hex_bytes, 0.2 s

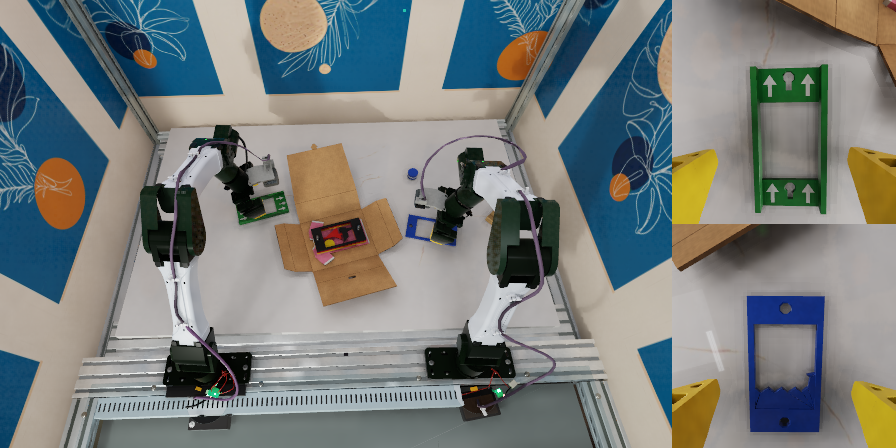R 253 903 531, -33 94 8, 23 0 97, 92. L -238 899 615, 33 94 12, 29 2 -96, 92. Camera 956, -2 86 50, 100 2 0

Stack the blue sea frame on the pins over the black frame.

80080080080080080004D8007FE806800800800001
